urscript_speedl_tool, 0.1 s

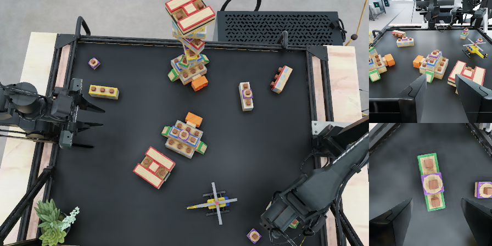R 289 869 -8, 12 97 -21, -73 -6 -68, 57. L -236 757 236, 94 33 -6, -6 -1 -100, 34. Camera 959, 0 96 28, 100 0 0

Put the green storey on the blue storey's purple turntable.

speedl(in_tool([0.042, 0.001, 0.039, 0.24, 0.07, -0.44]), a=5) # right
rq_move(70) # right
speedl(in_tool([0.000, 0.000, 0.000, 0.00, 0.00, 0.00]), a=5) # left
rq_move(147) # left
